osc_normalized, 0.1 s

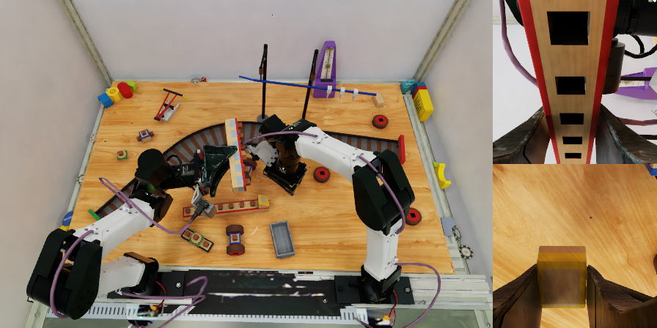R 274 -95 61, 3 8 -100, 84 -54 -2, 31. L 258 67 262, 13 -99 6, 5 -5 -100, 31. Camera -178 10 953, 51 3 -86, 2 -100 -2

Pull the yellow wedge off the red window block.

[-0.003, -0.002, -0.025, -0.004, -0.002, 0.008, 0.57, 0.000, 0.000, 0.000, 0.000, 0.000, 0.000, 0.58]
